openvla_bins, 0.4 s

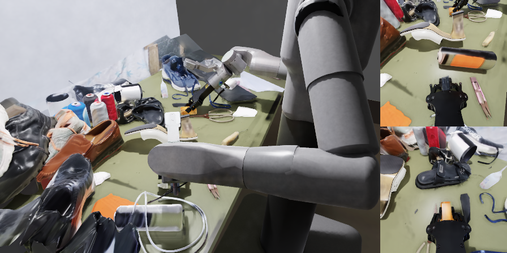R -5 -80 1202, -69 64 33, -7 -52 85, 30. L -47 144 857, -6 26 96, 99 -6 8, 24. Camera 581, -1 -86 -52

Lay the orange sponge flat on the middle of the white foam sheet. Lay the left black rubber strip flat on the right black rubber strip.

130 125 126 128 128 128 95 128 124 123 129 128 128 56
